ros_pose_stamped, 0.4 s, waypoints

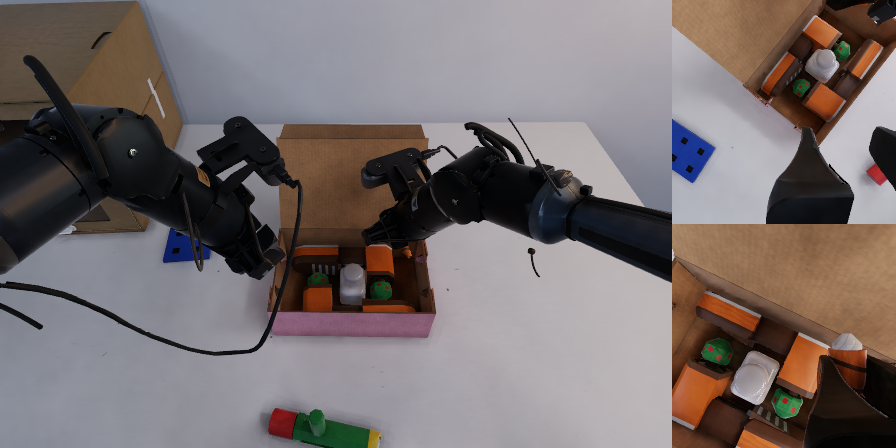R 396 -53 114, 45 22 -87, 43 -90 0, 21. L 301 121 211, 32 -33 -89, -80 -60 -7, 45. Camera 10 31 575, 65 1 -76, -1 -100 -1
right_pose: {position: {x: 0.3959, y: -0.0532, z: 0.1139}, orientation: {x: -0.942, y: -0.213, z: -0.253, w: 0.059}}
right_gripper: {position: 0.0210}
left_pose: {position: {x: 0.3010, y: 0.1209, z: 0.2106}, orientation: {x: 0.865, y: -0.442, z: 0.225, w: 0.077}}
left_gripper: {position: 0.0453}

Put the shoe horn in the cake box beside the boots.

right_pose: {position: {x: 0.3960, y: -0.0343, z: 0.1137}, orientation: {x: -0.939, y: -0.230, z: -0.250, w: 0.061}}
right_gripper: {position: 0.0104}
left_pose: {position: {x: 0.3019, y: 0.1220, z: 0.2123}, orientation: {x: 0.864, y: -0.444, z: 0.227, w: 0.074}}
left_gripper: {position: 0.0464}
